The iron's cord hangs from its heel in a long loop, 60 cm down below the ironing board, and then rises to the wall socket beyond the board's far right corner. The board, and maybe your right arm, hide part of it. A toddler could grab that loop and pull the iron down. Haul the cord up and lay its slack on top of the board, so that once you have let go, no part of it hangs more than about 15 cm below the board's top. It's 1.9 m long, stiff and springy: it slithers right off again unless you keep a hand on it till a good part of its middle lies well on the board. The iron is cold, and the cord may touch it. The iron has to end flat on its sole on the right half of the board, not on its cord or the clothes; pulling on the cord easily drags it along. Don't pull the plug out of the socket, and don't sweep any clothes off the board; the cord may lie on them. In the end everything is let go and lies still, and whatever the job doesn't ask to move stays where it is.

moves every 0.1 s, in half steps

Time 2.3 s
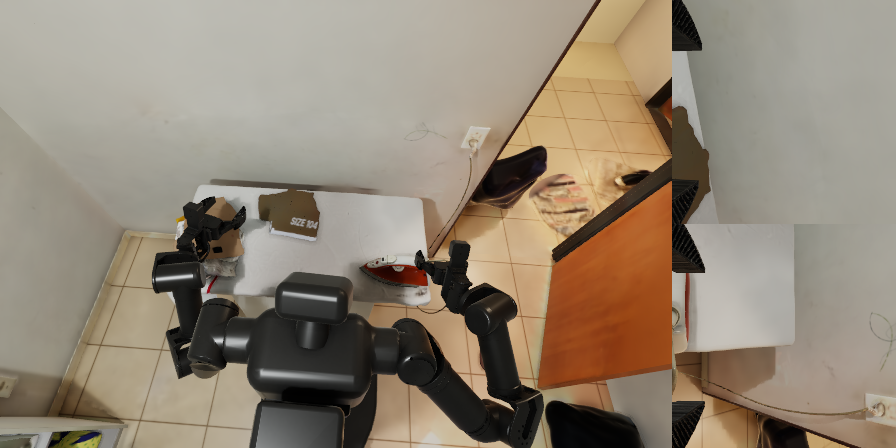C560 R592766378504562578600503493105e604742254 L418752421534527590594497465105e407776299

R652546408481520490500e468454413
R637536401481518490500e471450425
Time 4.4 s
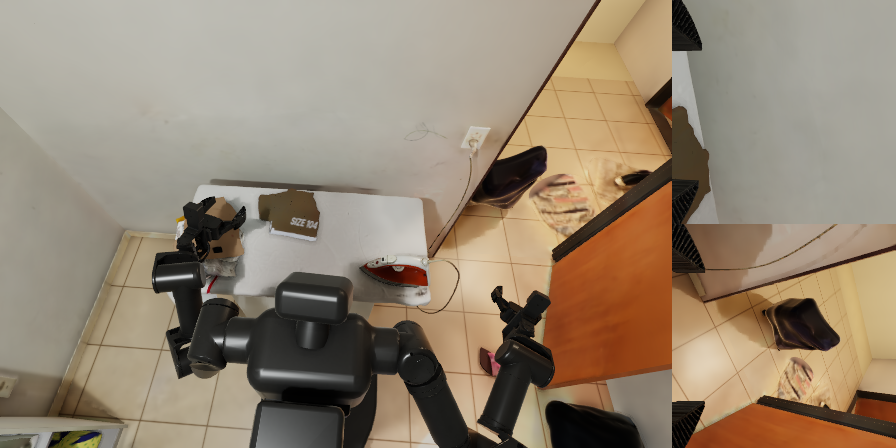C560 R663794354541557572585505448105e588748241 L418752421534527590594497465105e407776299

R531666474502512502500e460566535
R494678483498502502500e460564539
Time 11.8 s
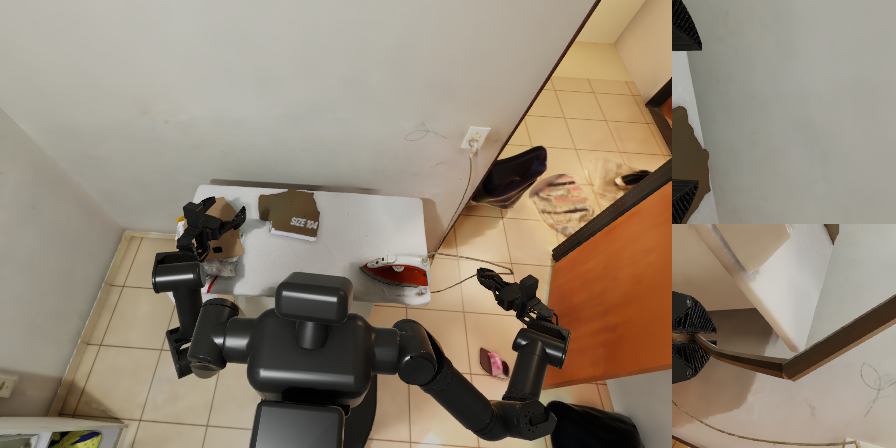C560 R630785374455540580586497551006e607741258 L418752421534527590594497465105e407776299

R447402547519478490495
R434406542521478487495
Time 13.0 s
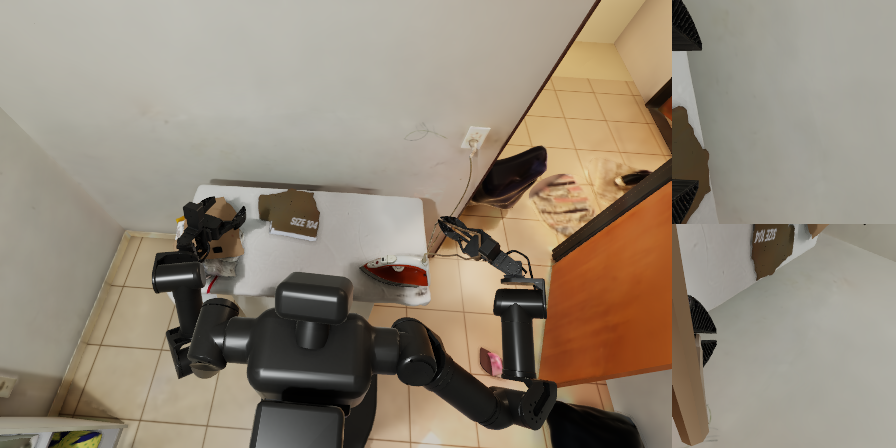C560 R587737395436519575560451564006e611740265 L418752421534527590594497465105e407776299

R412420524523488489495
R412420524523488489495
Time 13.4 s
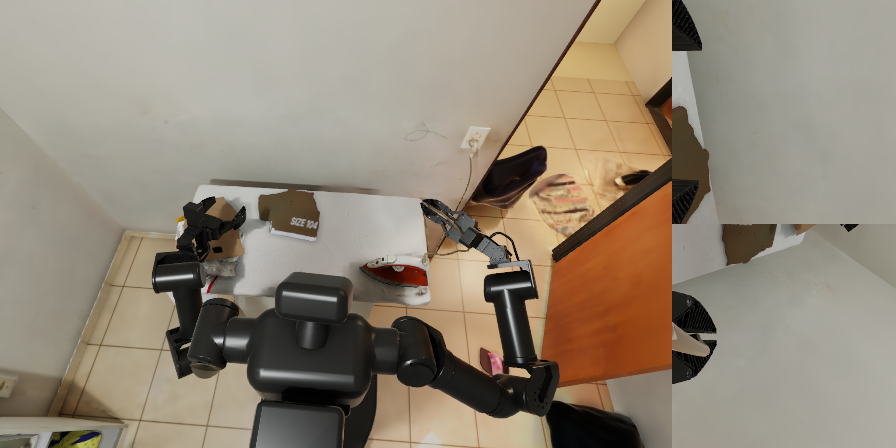C560 R568719401431511572550435558006e615736273 L418752421534527590594497465105e407776299

R416418520521488491495
R416418520521488491495
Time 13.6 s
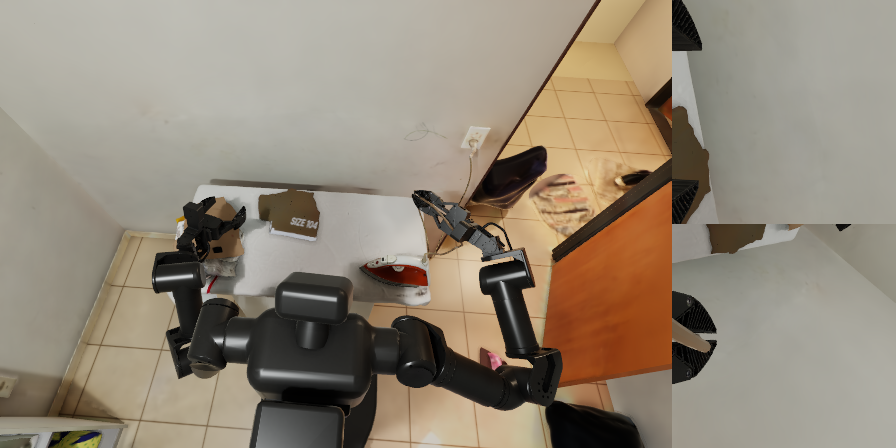C560 R562713403430509571547431555006e617733276 L418752421534527590594497465105e407776299

R414416520523488489495
R447450510513492494495
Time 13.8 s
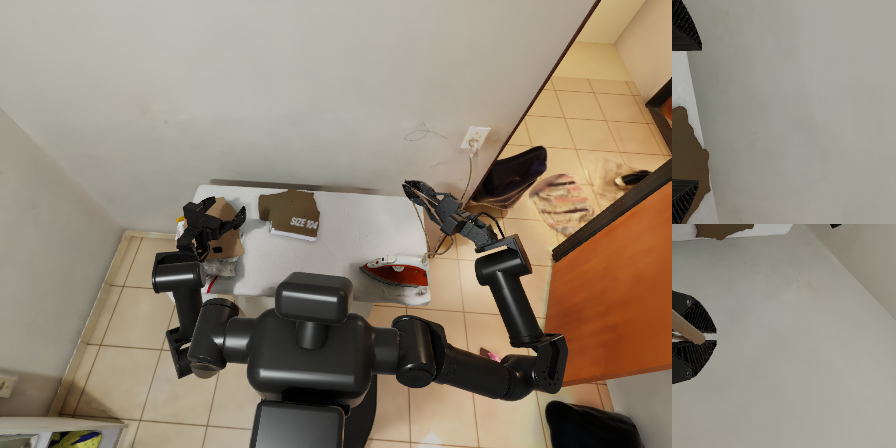C560 R553704405427506568541424551006e620727282 L418752421534527590594497465105e407776299

R480484500504496498495
hold
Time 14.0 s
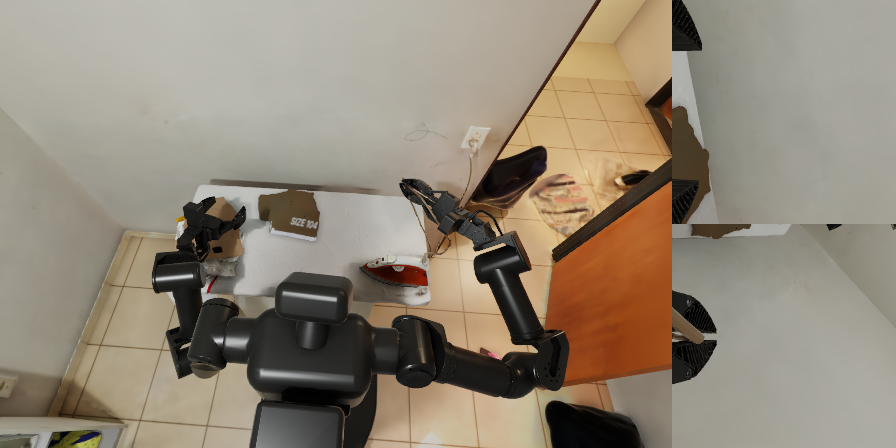C560 R551703405427506568540424550006e620725283 L418752421534527590594497465105e407776299

hold
hold
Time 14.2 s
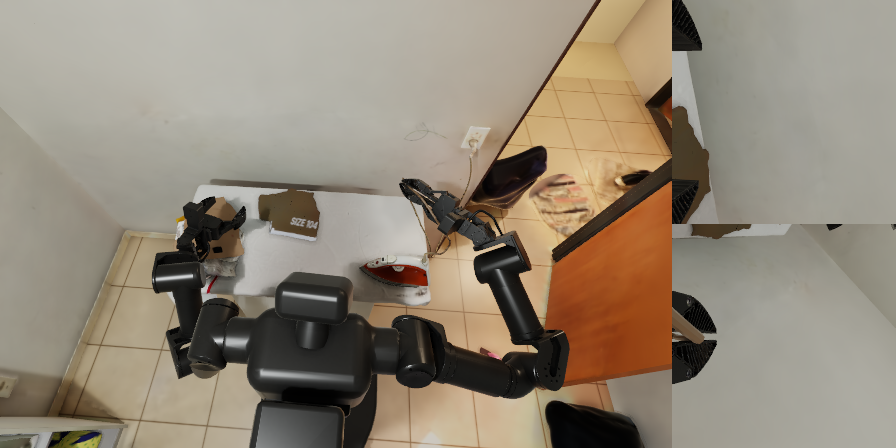C560 R551703405426506568540424550006e620725283 L418752421534527590594497465105e407776299

L506500503e500500502
L525498511502506498500e503502510
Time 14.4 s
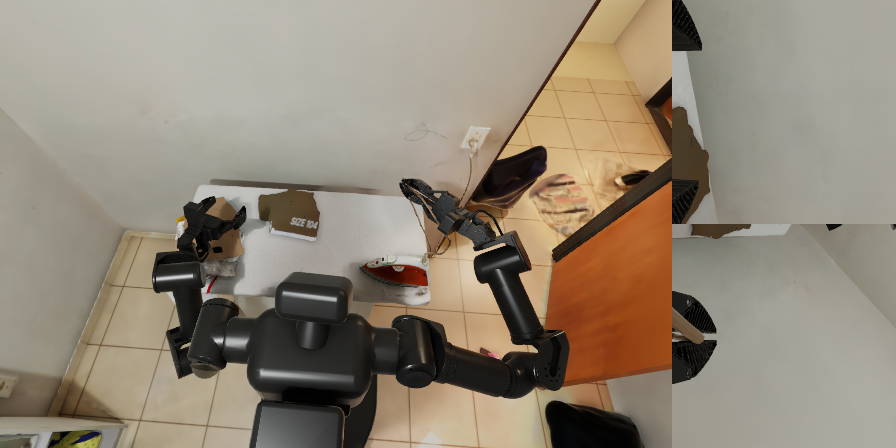C560 R551703405426506568540424550006e620725284 L419752422534527590594497465105e407777300

L555498524503512494500e509502521
L579496535505518491500e514502531
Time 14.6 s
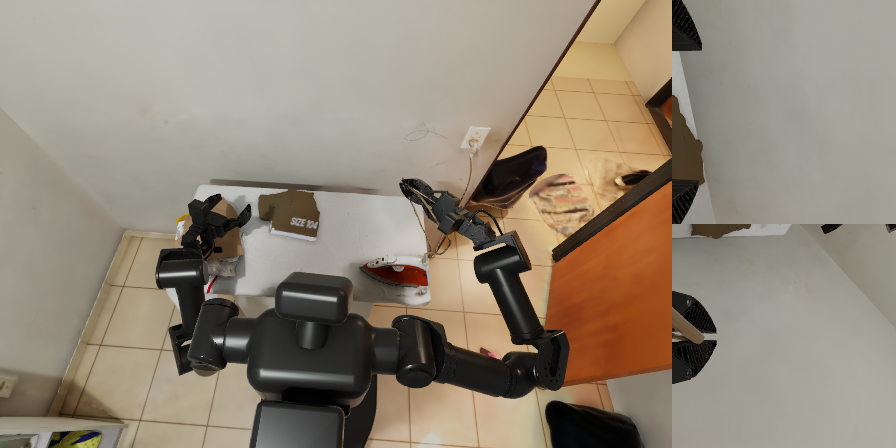C560 R551703405426506568540424550006e620725284 L425752425539525589592496461105e408777302

L608494542505524487500e517502542
L632490545507526487500e520502550
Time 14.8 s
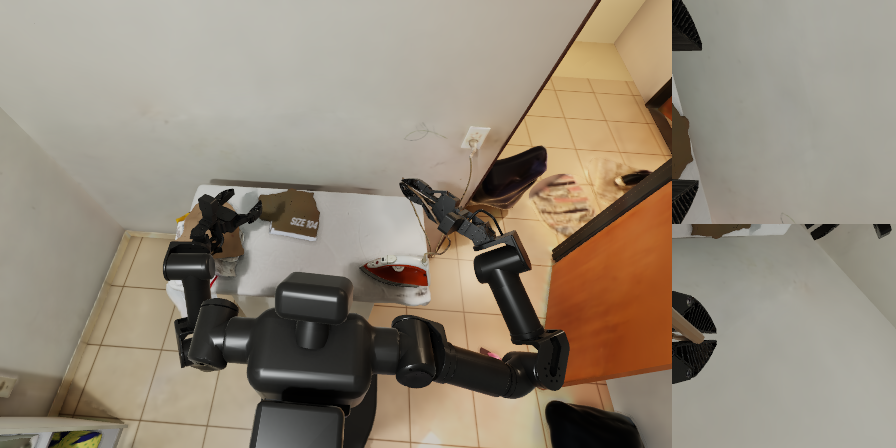C560 R551703405426506568540424550006e620725284 L437751429548521585588493453105e409777306

L656486544506530485500e525500555
L678486537506534485500e527496561
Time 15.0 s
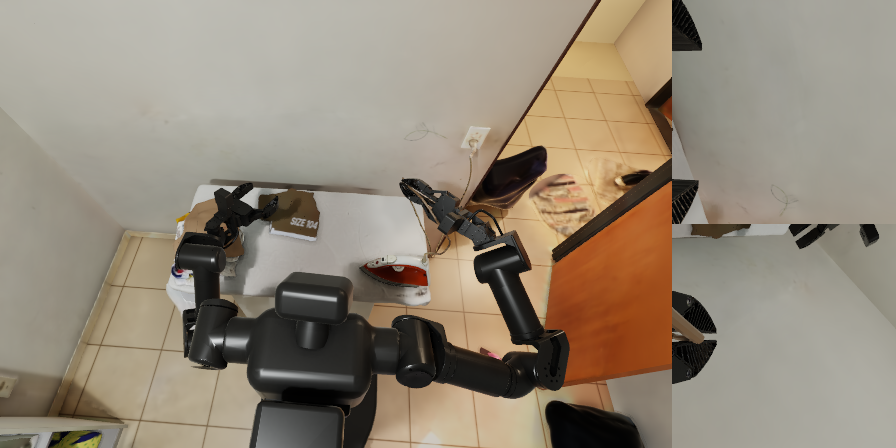C560 R551703405426506568540424550006e620725284 L453750433557516580582490443105e412777312

L691482528507536487500e530494565
L703484514507538489500e532490567
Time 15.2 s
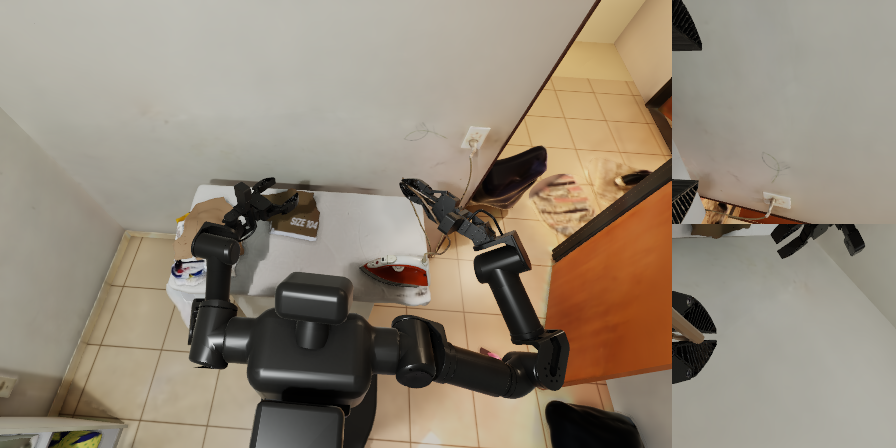C560 R551703405426506568540424550006e620725284 L472748436568512573574488433105e415776318

L710484501507538491500e532486567
L710492485505538493500e534482566
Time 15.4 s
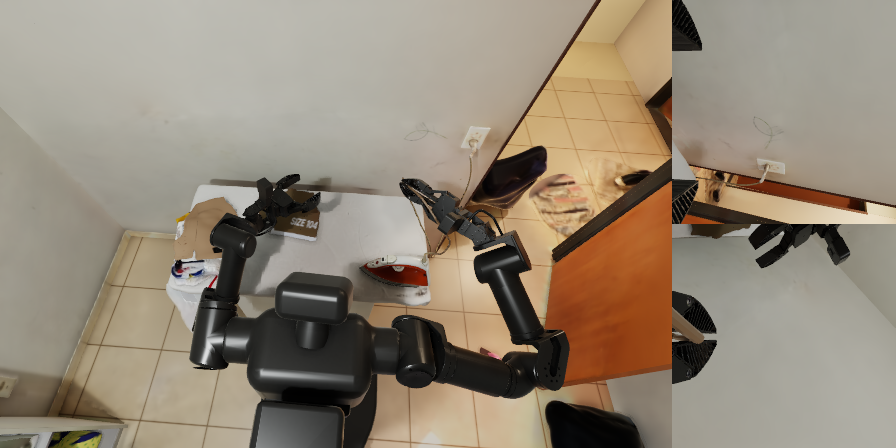C560 R551703405426506568540424550006e620725284 L493747436577508563564487424105e418774325

L706500470504538498500e534478564
L697510459504536502500e534474562
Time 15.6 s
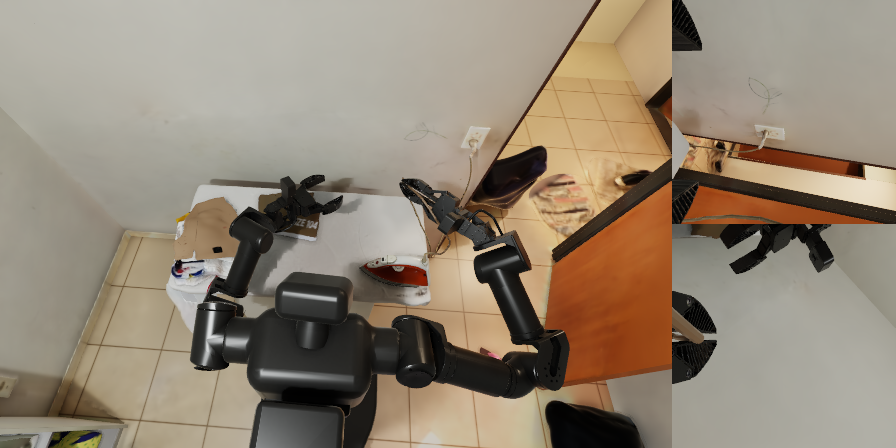C560 R551703405426506568540424550006e620725284 L513747433585506553553488416105e421772331

L685518448504532504500e531472559
L666530442503530506500e529472555
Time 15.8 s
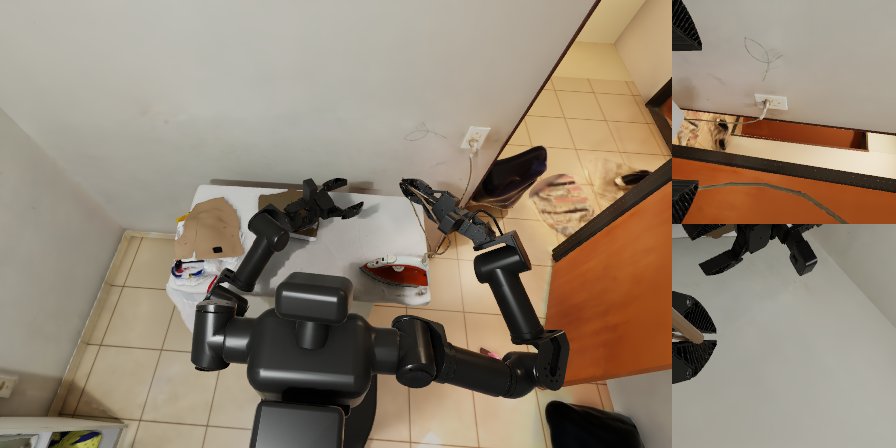C560 R551703405426506568540424550006e620725284 L531749427590506544544490411105e424769337

L646540438503528510500e528470549
L624548443505524511500e525470545
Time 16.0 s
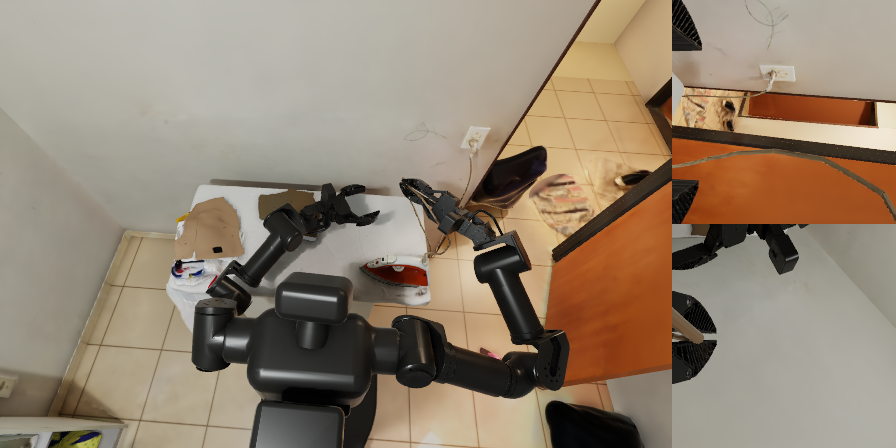C560 R551703405426506568540424550006e620725284 L545753422593509535536493407105e427767342

L605550447505520511500e523472540
L581554454505516511500e518474532
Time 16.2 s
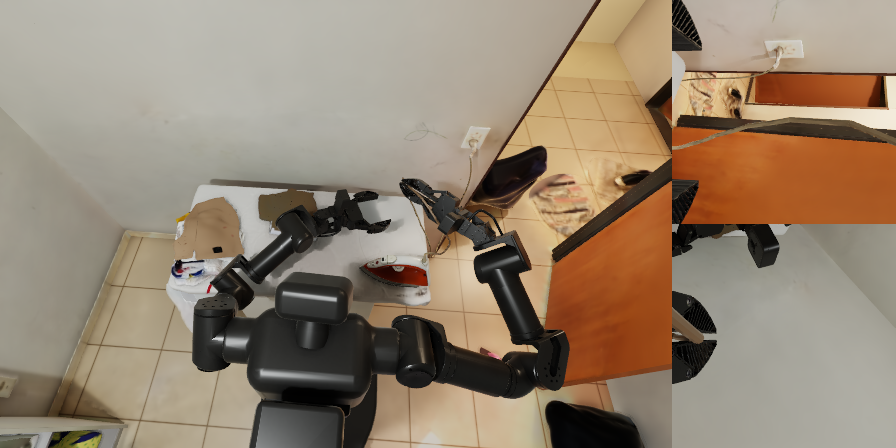C560 R551703405426506568540424550006e620725284 L553757418595511531531495405105e428764345

L562550462505512511500e515478526
L545544471503510510500e513482521
